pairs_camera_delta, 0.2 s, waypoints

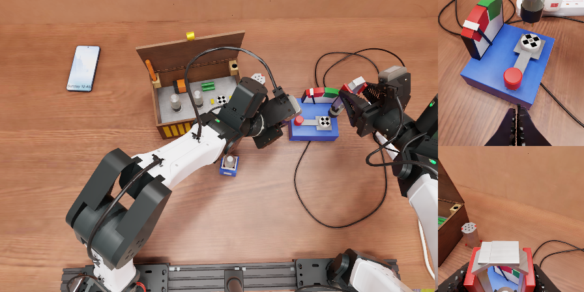R 287 -118 644, -42 -69 59, 89 -43 13, 42. L 156 -56 740, 74 -8 66, 37 87 -32, 0. Camera 792, 0 -32 -95

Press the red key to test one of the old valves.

R: position x=-8 y=+11 z=+7 rotation rx=-0.7 ry=-2.1 rz=-2.0 grip=-7 | L: position x=+9 y=-5 z=-11 rotation rx=+1.3 ry=+2.1 rz=+1.0
